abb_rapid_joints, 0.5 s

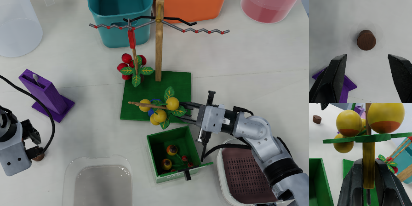R joints -40 -61 39 19 42 -32 46, 338 -99 140, 40 91 -13, 82 -29 49, 12. L joints -107 59 -126 47 10 -72 -32, 301 244 78, 0 -1 -100, -35 94 -1, 51. Camera 80 -32 682, 45 -4 -89, -9 -100 0
T_ROB_R: MoveAbsJ [-40.0,-61.0,38.6,19.0,42.1,-32.1,46.0], vmax, fine, tool0;
T_ROB_R: g_MoveTo 11.7;
T_ROB_L: MoveAbsJ [-106.7,59.4,-126.2,47.4,9.8,-71.5,-31.6], vmax, fine, tool0;
T_ROB_L: g_MoveTo 50.8;

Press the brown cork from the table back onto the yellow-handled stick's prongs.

T_ROB_R: g_MoveTo 0.0;
T_ROB_L: MoveAbsJ [-104.3,58.4,-125.7,47.8,12.4,-70.1,-29.2], vmax, fine, tool0;
T_ROB_L: g_MoveTo 52.0;
